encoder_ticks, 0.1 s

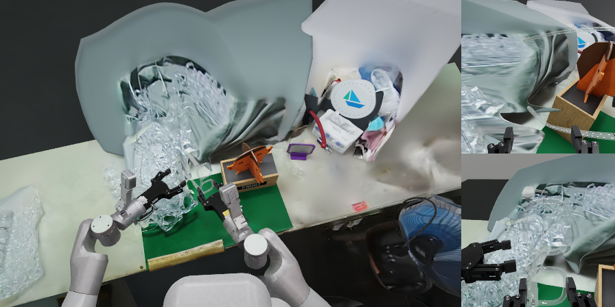R joints -3 10 -38 -122 21 36 -20, 421 41 187, 83 48 -28, 46 -88 -13, 46. L joints 3 39 7 -105 -45 21 -31, 474 151 155, 67 -72 -19, -68 -69 24, 70. Camera 73 -12 1133, 44 -2 -90, -6 -100 -1
2012,2166,1610,659,2288,2456,1818,46,2081,2493,2123,859,1542,2289,1697,70

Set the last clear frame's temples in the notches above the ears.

2012,2166,1610,659,2288,2456,1818,0,2090,2498,2115,852,1537,2289,1694,70
